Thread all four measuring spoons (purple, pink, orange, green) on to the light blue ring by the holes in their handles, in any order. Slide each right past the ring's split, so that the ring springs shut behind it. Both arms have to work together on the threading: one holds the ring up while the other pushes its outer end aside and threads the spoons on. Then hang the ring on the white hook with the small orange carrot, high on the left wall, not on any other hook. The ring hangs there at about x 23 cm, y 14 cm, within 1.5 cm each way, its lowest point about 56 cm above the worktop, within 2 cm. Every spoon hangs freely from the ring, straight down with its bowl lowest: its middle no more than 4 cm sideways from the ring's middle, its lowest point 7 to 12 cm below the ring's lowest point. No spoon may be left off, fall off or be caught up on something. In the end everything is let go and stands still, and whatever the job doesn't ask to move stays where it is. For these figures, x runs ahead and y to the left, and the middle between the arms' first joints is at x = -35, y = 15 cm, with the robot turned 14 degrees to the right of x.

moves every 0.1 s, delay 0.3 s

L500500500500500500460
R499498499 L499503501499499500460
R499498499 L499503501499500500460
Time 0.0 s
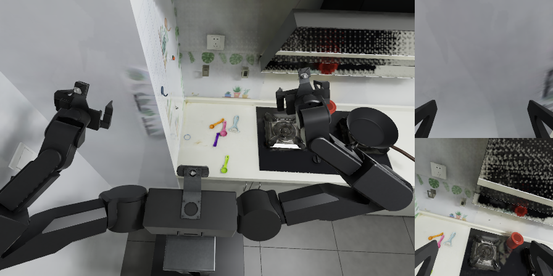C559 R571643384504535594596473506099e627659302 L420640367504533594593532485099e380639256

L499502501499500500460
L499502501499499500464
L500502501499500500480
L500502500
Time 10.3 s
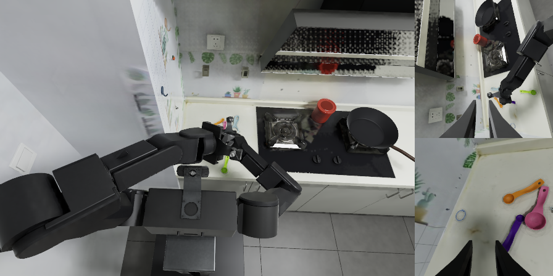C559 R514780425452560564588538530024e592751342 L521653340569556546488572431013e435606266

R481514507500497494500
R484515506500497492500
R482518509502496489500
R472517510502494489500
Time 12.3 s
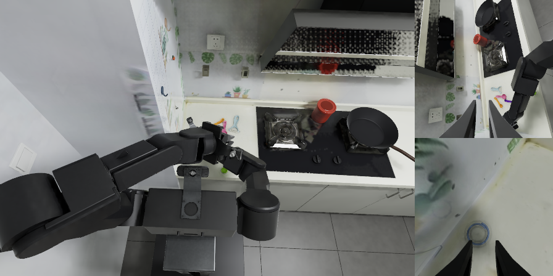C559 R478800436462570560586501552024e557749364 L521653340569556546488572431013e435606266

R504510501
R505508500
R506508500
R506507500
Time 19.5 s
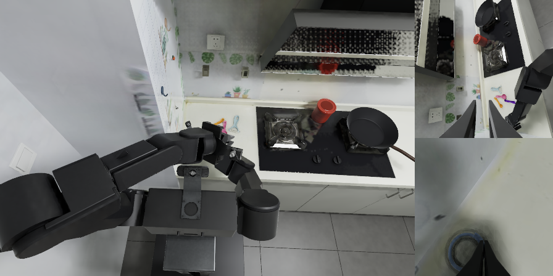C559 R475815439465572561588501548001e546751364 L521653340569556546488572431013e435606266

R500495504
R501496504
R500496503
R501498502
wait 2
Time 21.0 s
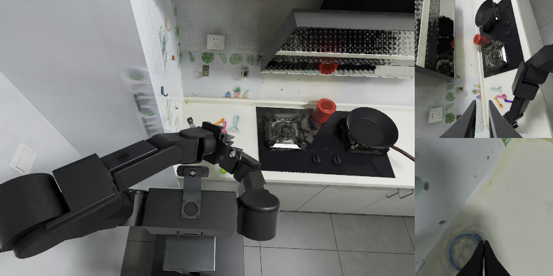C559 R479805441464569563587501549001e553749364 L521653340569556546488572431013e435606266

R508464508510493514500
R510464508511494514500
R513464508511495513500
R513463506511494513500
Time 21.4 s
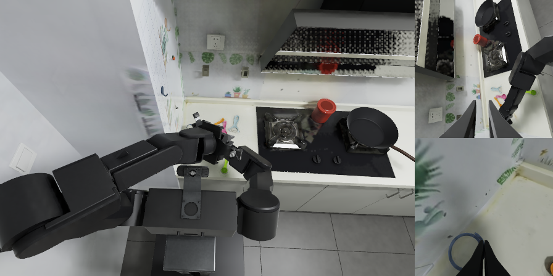C559 R482787444445548568580507560001e566748362 L521653340569556546488572431013e435606266

R513463505511494513500
R514462505511495513500
R515462504510495514500
R515462503510495514500
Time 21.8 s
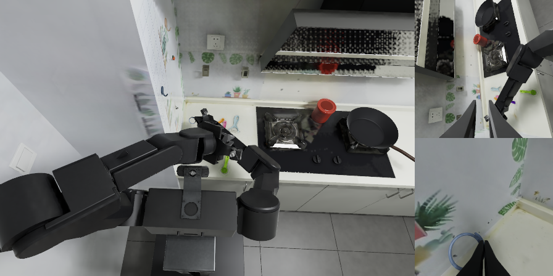C559 R486773446431525568572510569001e574746361 L521653340569556546488572431013e435606266

R517463504511496513500
R518464502511496513500
R519465501510496513500
R521467500510496513500
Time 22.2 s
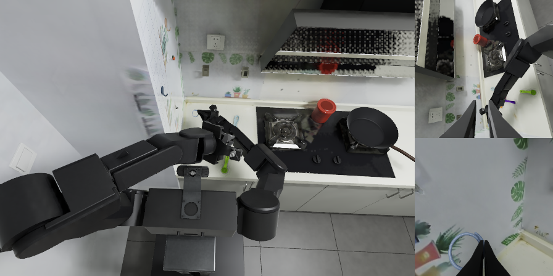C559 R491756445422498563562510578001e580743359 L521653340569556546488572431013e435606266

R522467500510496513500
R522467499510497512500
R521468499510497512500
R520468495511496513500
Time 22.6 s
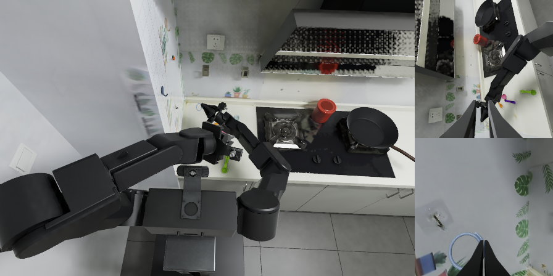C559 R496740442420471553553509585001e583741359 L521653340569556546488572431013e435606266

R520468495511496513500
R521469492510496513500
R521470492510497512500
R520471489510496512500
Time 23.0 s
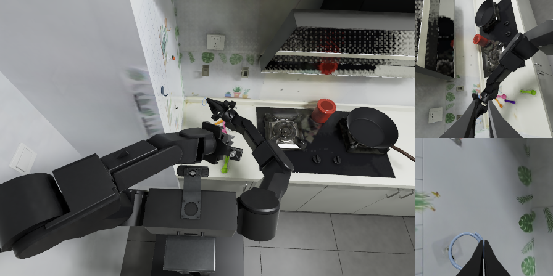C559 R503725438425447539544503590001e586739359 L521653340569556546488572431013e435606266

R518469488510495513500
R518469486511495513500
R517469484511496513500
R516470480511495514500
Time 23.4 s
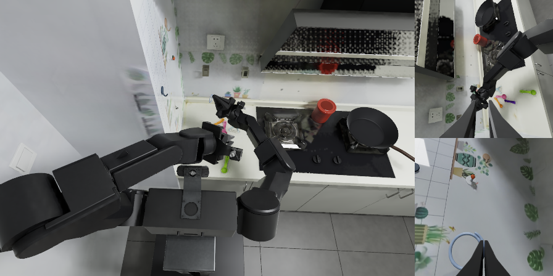C559 R510713433433431525538496592001e587738359 L521653340569556546488572431013e435606266

R514470475512493514500
R513471474512493513500
R512470474512494513500
R511470472512493514500
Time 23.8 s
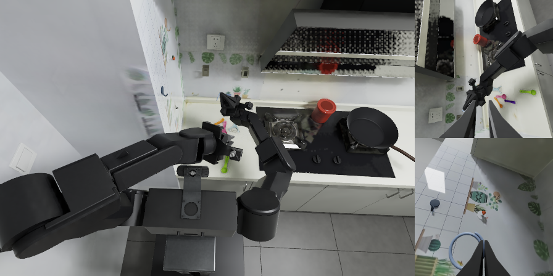C559 R517701425446416508533487593001e587737359 L521653340569556546488572431013e435606266

R510472470513492514500
R508474468513492513500
R507475467513492513500
R504476465513491514500e481516500
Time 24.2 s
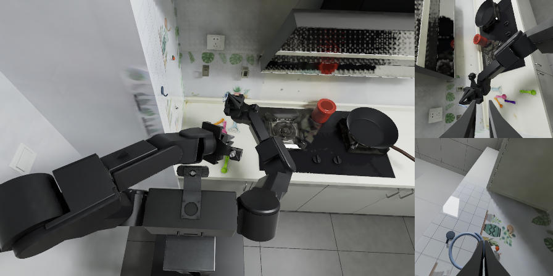C559 R524691415462408488529476593001e587738359 L521653340569556546488572431013e435606266

R504477464512490514500e476520500
R506478464512491516500
R504487465511492513500
R501491477507494508500e477517499
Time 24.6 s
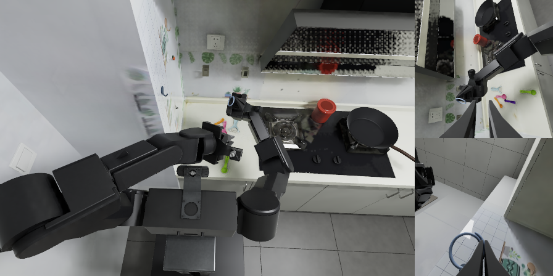C559 R529678400483408464524461589001e584740359 L521653340569556546488572431013e435606266

R500491475508493508500e471520499
R504491471509492513500
R501492476507494509500
R501491474508494508500e470514500
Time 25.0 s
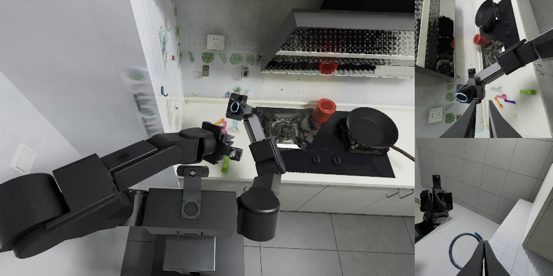C559 R530673390494413452522452585001e579744360 L521653340569556546488572431013e435606266

R502490469510492510500e461516501
R501492475508493511500
R500494474509493508500
R502492469510492509500e463508502
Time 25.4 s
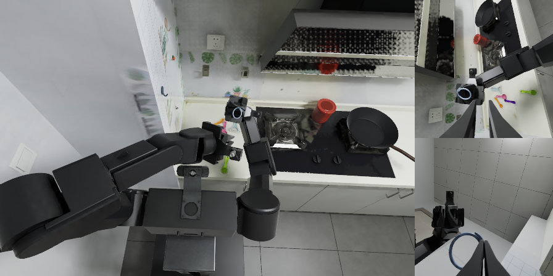C559 R532669378511421440521443579001e569748361 L521653340569556546488572431013e435606266

R499493472509493507500e458510501
R500492472508492510500
R500490470509493509500
R501492477507494507500
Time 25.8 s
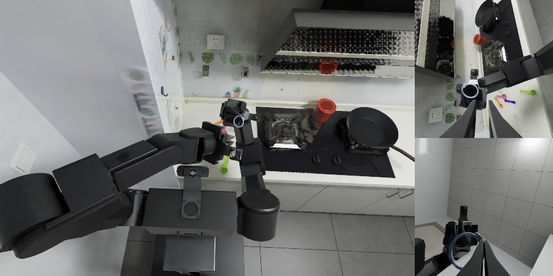C559 R531666367523431431519434573001e559751362 L521653340569556546488572431013e435606266

R497488480506495505500e474496506
R495483479505496504500e476492508
R495479479504495505500
R492478481502497502500
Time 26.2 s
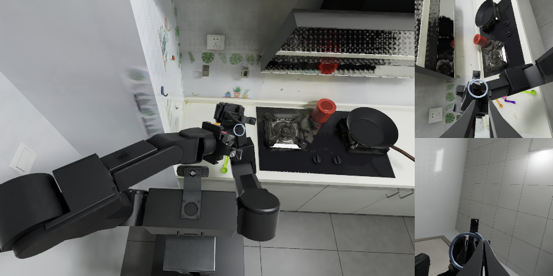C559 R530663359530438427519429568001e550750364 L521653340569556546488572431013e435606266

R491480485
R493483486501497501500
R495488490501497502500e504486510
R496492493501497502500e509487509
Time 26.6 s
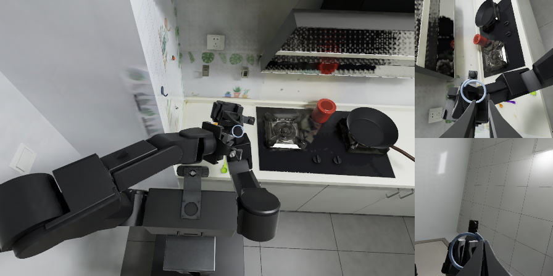C559 R528655353532441426520428566001e546747367 L521653340569556546488572431013e435606266

R496497495
hold
hold
hold
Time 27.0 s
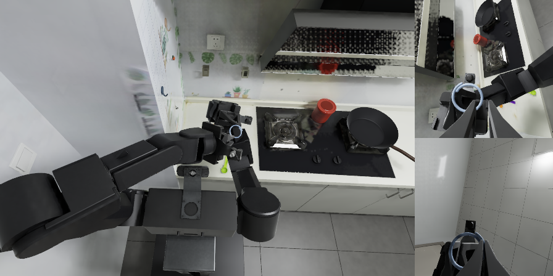C559 R526650350536442427520428567001e546742371 L521653340569556546488572431013e435606266

R499499499501501501500
R498498498503503503500
R496495496504505506500
R496492496504505508500
R496492496503501506500e495488507
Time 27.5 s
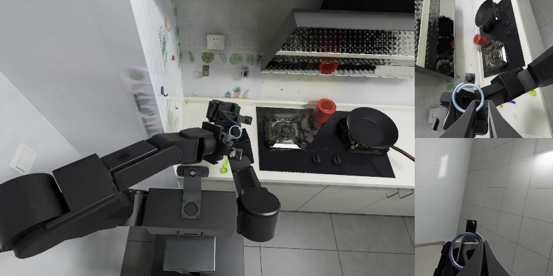C559 R525650349534444424522426564001e546741371 L521653340569556546488572431013e435606266

R497492496501499503500e501489507
R494493494
R497495496
R498496496
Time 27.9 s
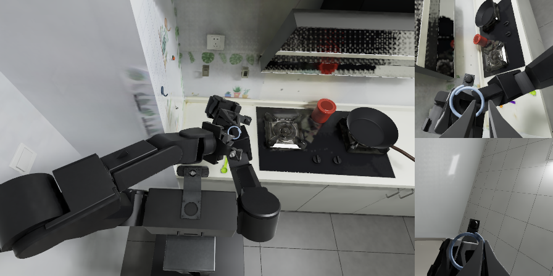C559 R524648347535451420530426560001e545738373 L521653340569556546488572431013e435606266

R498497496
R499498498e505494503
R500498498e506495503
hold
